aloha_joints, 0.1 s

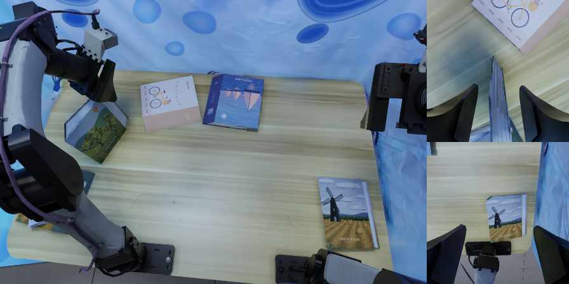R joints -12 85 111 -88 -4 -10, 270 -280 308, 47 -2 -88, -3 -100 1, 87. L joints 21 112 107 -71 26 50, 396 333 163, 37 -32 -87, -54 -83 8, 54. Camera 53 0 723, 36 7 -93, 8 -100 -4
[0.375, 1.960, 1.873, -1.235, 0.453, 0.877, 0.62, -0.212, 1.485, 1.932, -1.537, -0.076, -0.167, 1.00]

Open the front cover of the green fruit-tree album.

[0.376, 1.932, 1.833, -1.185, 0.445, 0.853, 0.62, -0.212, 1.485, 1.932, -1.537, -0.076, -0.167, 1.00]
